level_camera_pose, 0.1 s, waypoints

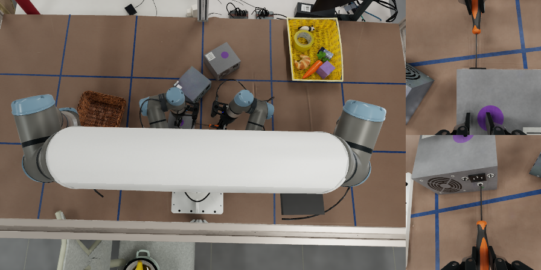R 101 1584 455, -31 94 -16, 15 22 96, 23. L -102 1528 484, 0 100 0, -16 0 -99, 27. Camera 1627, 1 97 25, 100 -1 0
R525896364469594484515522596023 L475882371500600500484500401027

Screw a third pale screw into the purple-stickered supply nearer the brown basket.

R525895362478589540515462591000 L474883371500600500485500401027
